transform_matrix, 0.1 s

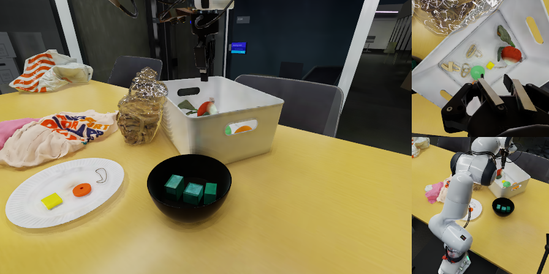R 727 -29 210, 9 1 -100, 97 23 9, 48. Camera 170 -333 332, 78 42 -47, 48 -88 1
matrix: -0.235 0.968 0.089 0.727 0.972 0.235 0.007 -0.029 -0.014 0.088 -0.996 0.210; gripper: 0.048

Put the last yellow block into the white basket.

matrix: -0.473 0.880 0.041 0.628 0.881 0.473 0.002 -0.017 -0.017 0.037 -0.999 0.209
